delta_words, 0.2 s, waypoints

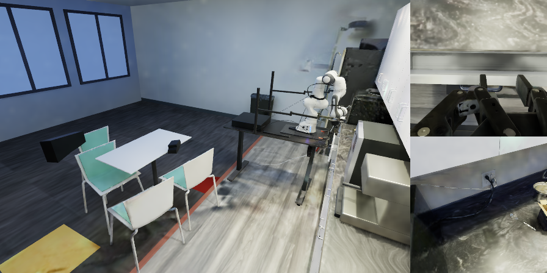R 1490 994 2295, 28 95 -10, -53 7 -85, 41. Camera 1048, 0 41 91, 100 0 0

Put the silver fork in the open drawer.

R right 40 up 3 away 3 tipnear 1 ccw 2 tipright 4 close 1
